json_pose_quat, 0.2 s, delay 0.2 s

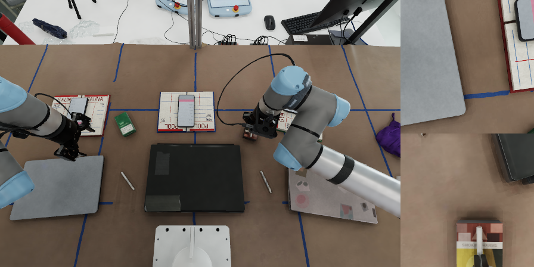R 497 -250 38, 0 0 -100, 30 95 0, 4. L 405 376 114, 0 0 -100, 99 -13 0, 87. Camera 226 -17 691, 35 -1 -94, -1 -100 1
{"right": {"position": [0.497, -0.250, 0.038], "rotation": [0.001, 0.151, 0.989, 0.001], "gripper": 0.004}, "left": {"position": [0.405, 0.376, 0.114], "rotation": [0.000, 0.751, 0.660, -0.002], "gripper": 0.087}}

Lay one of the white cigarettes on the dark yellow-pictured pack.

{"right": {"position": [0.497, -0.251, 0.037], "gripper": 0.027}, "left": {"position": [0.391, 0.363, 0.106], "rotation": [0.000, 0.774, 0.633, -0.002], "gripper": 0.047}}
